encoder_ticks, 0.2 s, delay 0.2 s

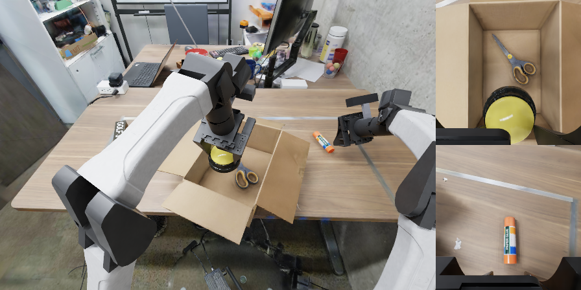R joints -21 130 113 -36 -26 -30, 534 -401 84, 66 20 -72, 29 -96 0, 46. L joints -32 119 133 -83 -2 -8, 357 30 214, 33 -15 -93, -40 -92 1, 70. Camera 17 26 616, 68 2 -73, 2 -100 -1
1805,3523,3330,1638,1757,1712,46,1684,3402,3565,1103,2021,1960,70

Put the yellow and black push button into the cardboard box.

1804,3531,3332,1632,1748,1704,46,1684,3397,3559,1102,2022,1963,55
